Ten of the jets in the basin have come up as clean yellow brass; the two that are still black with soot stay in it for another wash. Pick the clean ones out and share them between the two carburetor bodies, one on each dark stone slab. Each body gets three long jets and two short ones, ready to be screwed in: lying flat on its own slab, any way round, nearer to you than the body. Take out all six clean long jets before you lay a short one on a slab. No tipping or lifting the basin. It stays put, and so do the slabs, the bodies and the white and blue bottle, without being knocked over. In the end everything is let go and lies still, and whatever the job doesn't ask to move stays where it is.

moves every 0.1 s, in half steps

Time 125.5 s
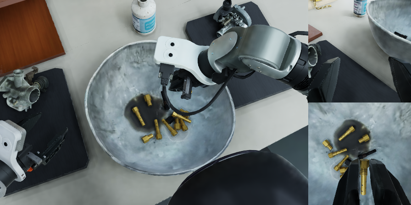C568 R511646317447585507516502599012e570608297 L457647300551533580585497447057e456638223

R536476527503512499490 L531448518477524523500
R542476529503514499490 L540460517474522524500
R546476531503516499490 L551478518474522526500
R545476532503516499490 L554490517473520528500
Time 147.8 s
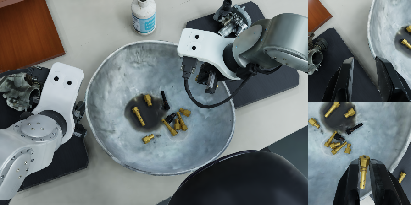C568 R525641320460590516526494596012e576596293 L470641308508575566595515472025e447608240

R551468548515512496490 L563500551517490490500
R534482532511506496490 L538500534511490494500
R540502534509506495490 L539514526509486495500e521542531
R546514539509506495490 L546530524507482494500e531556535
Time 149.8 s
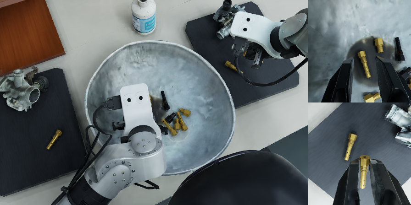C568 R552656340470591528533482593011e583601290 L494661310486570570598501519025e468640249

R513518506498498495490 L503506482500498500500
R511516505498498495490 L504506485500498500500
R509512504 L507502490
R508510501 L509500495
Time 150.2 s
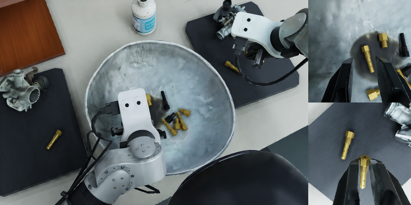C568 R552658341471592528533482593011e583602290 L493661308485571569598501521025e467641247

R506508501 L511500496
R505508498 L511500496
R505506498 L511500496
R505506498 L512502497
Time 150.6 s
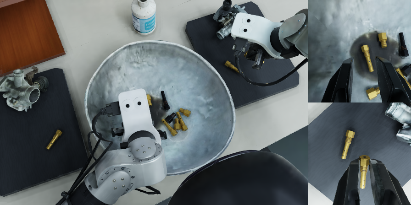C568 R553658341471592527532483593011e583602290 L494661308485571569598501521025e467641247

R504504500 L507502499
R503504499 L504500500
hold
hold
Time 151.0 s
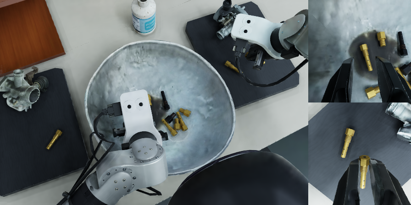C568 R553659341472592527532482593011e583602290 L494662308485571569598501520025e468641247

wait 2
R503510503498500499490 L500512504493496497500
R504520506495498496490 L499526506485494496500
R507526509492498494490 L496536509478492495500
R508528512490500493490 L495538511476492494500
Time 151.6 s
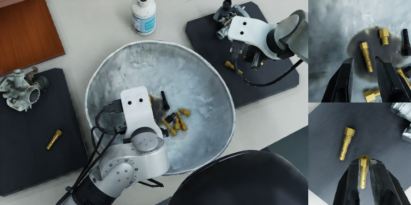C568 R553663342474594524530485594011e580604292 L494666309484576563597501523025e469641249

R508524512492500494490 L494534513485494496500
R506520511492502494490 L493530517493496497500
R505514509493502495490 L494522513
R503510508493500495490 L494514508
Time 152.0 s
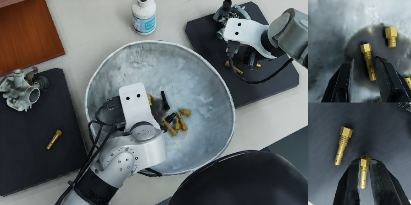C568 R553667343477596518530489595011e576607294 L494671311484580559597500525025e470640250

R503502508 L498506506
R501500507 L498504504
R500500504498500499514 L497502501499500502476e509506499
R501500503500500500511 L498502499497500501476e507506499
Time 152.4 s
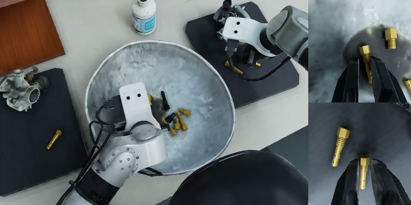C568 R553668344478596517530490595017e574607295 L494671311485579559597500525011e471641250

R501498503500500500508 L498502499498500499489
R501496503 L496500500500498500492
R504496502 L496500500500500500492
R502496501 L496500500499500502492
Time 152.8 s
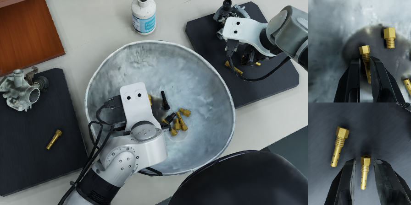C568 R553668344478596517530490595021e575607295 L494671311485579559597500525010e471641250

R503484499501494503500 L502476494504506502492
R505474493504490506500 L508450491507512503492
R503466488503482508500 L507426499515520500492
R498462484502476510500 L500416511520522498492
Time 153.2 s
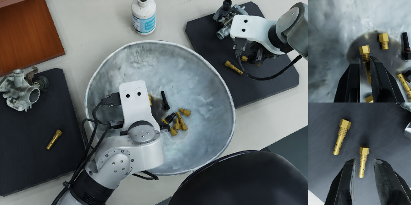C568 R555663343474595516524490596021e578605293 L493663311487576564598501519010e469639251

R494464484503474508500 L493424517520520498492
R489464484503472508500 L483430519520518498492
R484464482503470508500 L469434521518514499492
R485470485501472507500 L466444518515512500492
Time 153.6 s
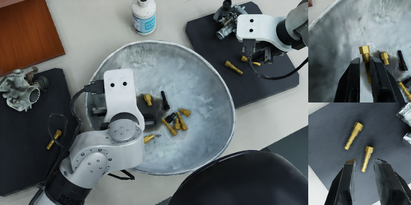C568 R554657340468594513509489599021e581602291 L488651314492568573599501510010e463634251

R478466484501470507500 L486466512508508497492e494494499
R470462483499464506500 L500486504503504497492e508508501
R466456483499462506500 L501494503
R464460482500462504500 L493496501
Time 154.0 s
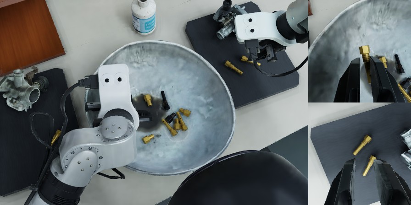C568 R550651337463593505489490599021e581600291 L488649315496566575600499507010e462633251

R474474489500474504500 L495496502
R473478491501476503500 L497498501
R473478493501478503500
R473478493501478503500
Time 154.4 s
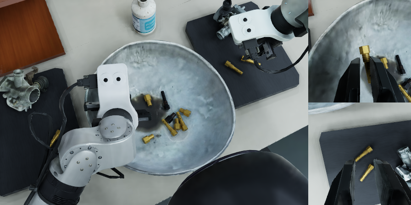C568 R546647335462592500474490596021e580599292 L487648315495566575600499507010e463634251

R479482493499484502500
R481486494499486502500 Le511510500
R480486496501486503500 Le511510500
R480488496501486503500
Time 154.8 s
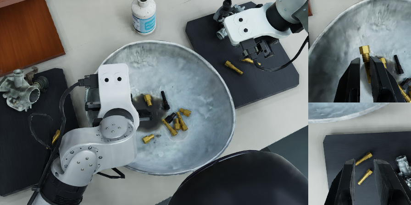C568 R543645334462592496466490594021e579599292 L487648315496566575600499507010e464635251

R482486497501486503500 L496500500
R483486495501488503500
R486490496501492503500
R490494498
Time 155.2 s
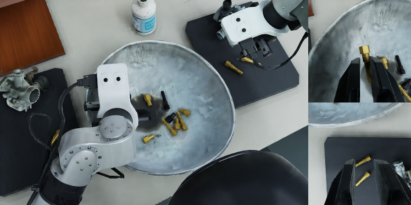C568 R542643333462592494461490592021e578598293 L487648315495566575600499507010e464635251

R490496498
R492496499
R492496499
R491496501
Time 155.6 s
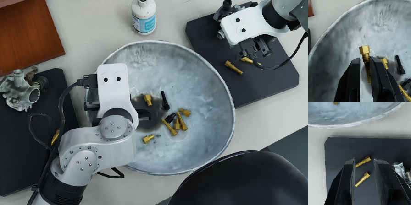C568 R541643333462592494461490591021e578598293 L487648315495566575600499507010e464635251

R494498499
R496498500
hold
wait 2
R489494491500490500500 L485492504502502501492
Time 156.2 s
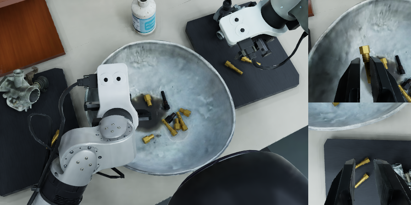C568 R540643333461592494460489591021e577598293 L487648315495566575600499507010e463634251

R478488480503478499500 L473482508504504500492
R468484469503466497500 L456468511506506501492
R462486462503460497500 L449456513509506499492
R461494459502458496500 L441456505506506501492
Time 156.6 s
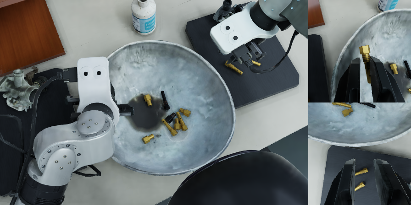C568 R534640328464592488443488581021e576597294 L479643317496564577600500505009e459630249

R463502460502456496500 L438460497504506500492
R466510462502456496500 L435472485e472480473
R470516463502456496500 L434484476498504499492e473484467
R472524464501456494500 L434500467496502498492
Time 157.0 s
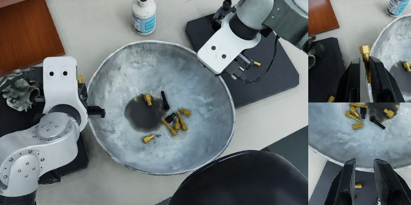C568 R528641321470593480423489563021e573598295 L467640314499564577600500502009e453627244

R476532464499456493500e474502510 L432510462492498499492
R483538464499458493500e474502510 L441520459492498499492
R488542467497460492500 L446522459491498501492
R485542465496460494500 L447530456489498500492
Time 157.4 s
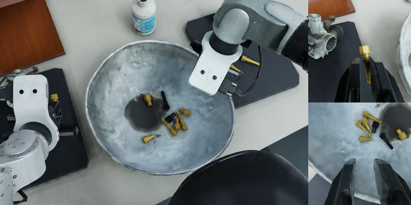C568 R524647315480594472409492540021e568599297 L456645306498569572600499504009e449625235

R486542468497458492500 L449530456489498500492
R491542470498460490500 L449532456489496500492e485480448
R492538473497462492500 L455528463491496501492e487478453
R497528481499474493500 L469518476
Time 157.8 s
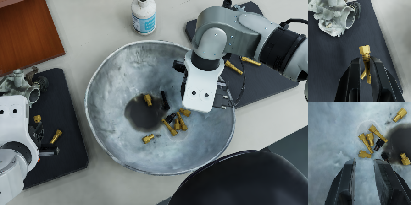C568 R520653309490594467402496517021e562602299 L448651298497574567600499506009e447623227

R498524484498478495500e477496503 L477520482496498500492
R501524483498480495500e478492501 L477518483
R497522481497480497500 L475520483495498502492
R497520481497484497500 L477514488
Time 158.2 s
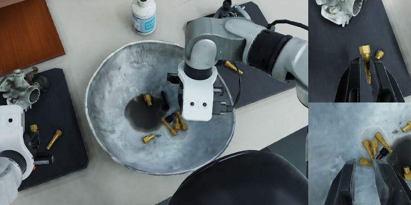C568 R520657307498594466400499503021e559602299 L446655295497576565600499506009e447622224

R498512488499490497500 L482508492
R501512494499492497500 L483510493497496501492
R501512492499490497500 L485510494
R499512491497490497500e482494501 L485512494
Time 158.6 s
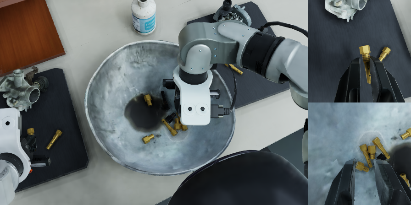C568 R519658305500594466400499497021e557603299 L444657294496577563600499507009e447622223

R502514490498490495500e480492500 L487512494498498499492
R500512489497492497500 L486510496
R501508492 L488506497
R500504496 L492500499
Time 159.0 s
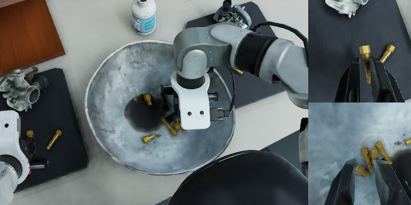C568 R519660304504594466400501492021e554602299 L443659294496578563600499507009e447623223

L494498498
L494498498
L494498498
L494498498
L496496500
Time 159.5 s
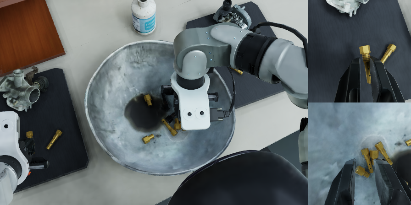C568 R519660304504594466400501492021e554602299 L442660294496578562600499507009e447622223

L496496500
L496498500
hold
hold
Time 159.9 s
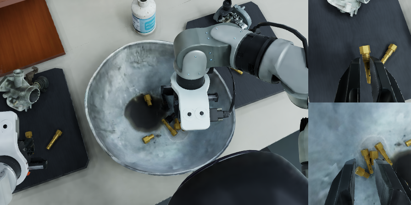C568 R519660304504594465400501492021e554602299 L442660293496578562600499508009e447622223

hold
R500514496 L497504501
R502528490 L497510501499500502492
R504538486 L496516500
R509544484 L498524499496500500492
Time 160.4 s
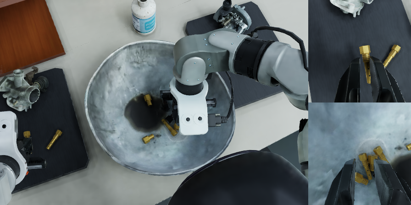C568 R518664302502594465400500493021e554604299 L441660294495578563600500508009e447623223

R508540486 L500526500
R507538488 L502528501494500498492
R508528492 L502522505
R506518496 L503522503
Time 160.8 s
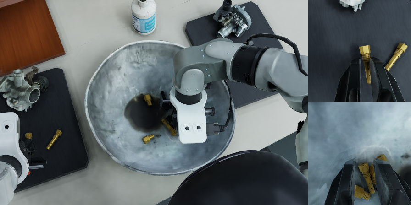C568 R519669300502594465400500493021e554606299 L441664294495579561600500509009e448624224

R503510503 L503518503
R502508510 L503514503
R501506513 L503514503
R500506515 L505512504
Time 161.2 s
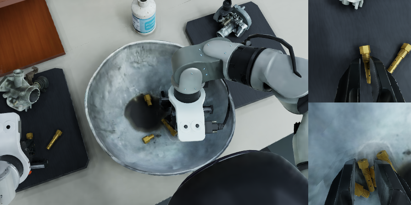C568 R518670302503594466400500492021e552607299 L440666295495579561600500509009e448625224

R499504508 L506510502
R501506503 L506508502
R504504500498500499479 L506506502498500499514
R503504497498500499479 L506506501496500498510
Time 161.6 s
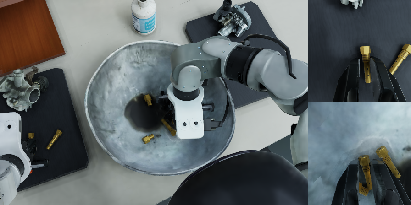C568 R518671303503594466400500492013e551608299 L440667295495579561600500509015e448625224

R503502497498498499488 L504506500498500499506
R503502497498500499488 L505506498
R503502497498500499488 L507506499
L506504501
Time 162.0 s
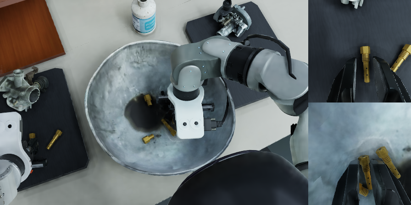C568 R518671303503594466400500492013e552608299 L440667295494579561600500509018e448625225

R501490503500506500490 L506496496498508499500
R499476506500512500490 L505488493499516502500
R497458512500524500490 L506474492500526504500
R492442518502530501490 L505462493503532508500
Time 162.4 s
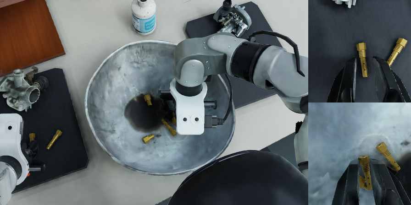C568 R518666304501594465400501502013e554605299 L441665294500580560600501499018e447622224

R493436521502536501490 L511456496502536510500
R496436520502538501490 L517458496502540510500
R502436520501538503490 L522458501502540510500
R505438519501538503490 L523460501502540510500
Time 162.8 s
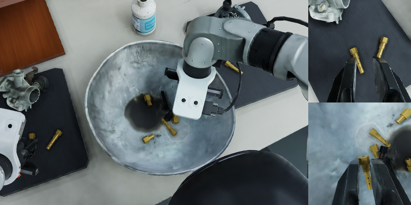C568 R519656309493594467403501525013e559598299 L445657293511579560597506475018e445616222

R507444518501534503490 L526462505502540510500
R508452517499532502490 L526464505502538510500
R502470510500520500490 L529466508502538510500
R498484506502508501490 L529468508502538510500
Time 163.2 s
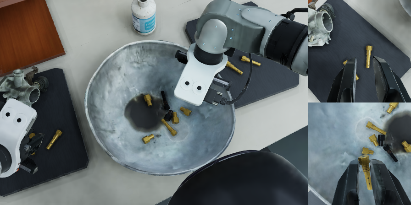C568 R521649311488594468409502540013e562594298 L451650295522579558587511453018e445612224

R495490502 L517480505501524507500
R497492503 L514486504499520506500
R496492505e493484497 L515484506500520504500
R496492505e493484497 L516482509502520505500
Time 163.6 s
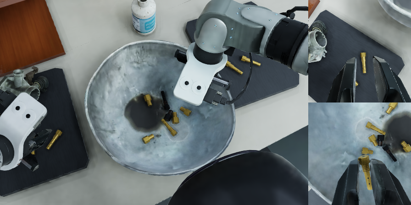C568 R521648311488594469408501540013e562593297 L455647296528579554579513440018e445610226

L512488507502516505500
L508490506502512505500
L508490506501512503500
L510490507501512503500
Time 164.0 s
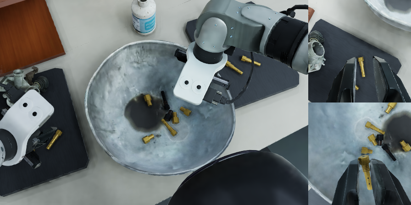C568 R521648311488594469408501540013e562592297 L458645296531579552573515433018e445610228

L509490508501512503500
L508490508502510505500
L502494505501506503500
L498496504
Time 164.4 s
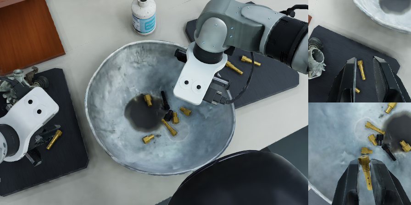C568 R521648311488594469408501540013e562592297 L459644297533580550569516429018e445610229

L497496503
L497496503
L497496503
L494496504
L495496502
